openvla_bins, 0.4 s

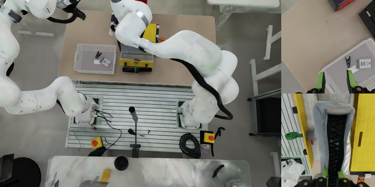R -23 -304 961, 17 24 96, 13 -97 22, 12. L -350 -451 951, 15 1 99, 83 55 -13, 36. Camera 1164, 0 -22 -98

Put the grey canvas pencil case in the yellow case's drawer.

127 131 143 128 128 128 0 128 128 128 128 128 128 113
